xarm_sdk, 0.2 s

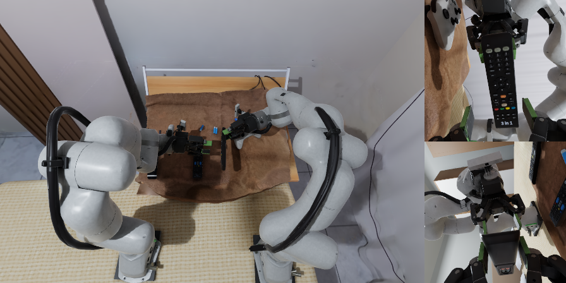R 459 -60 185, -50 87 0, 0 0 -100, 50. L 392 5 179, 0 -99 -10, 1 -10 99, 74. Camera -121 -5 1112, 51 0 -86, 4 -100 2
right.set_servo_cartesian([459.0, -60.1, 184.9, -89.9, -0.1, 30.0])
right.set_gripper_position(483)
left.set_servo_cartesian([392.2, 5.0, 179.4, 95.8, 0.5, 0.2])
left.set_gripper_position(716)

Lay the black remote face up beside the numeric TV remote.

right.set_servo_cartesian([459.0, -60.1, 184.9, -90.0, -0.1, 30.0])
right.set_gripper_position(95)
left.set_servo_cartesian([391.4, 0.5, 186.1, 89.3, 0.1, -0.2])
left.set_gripper_position(726)
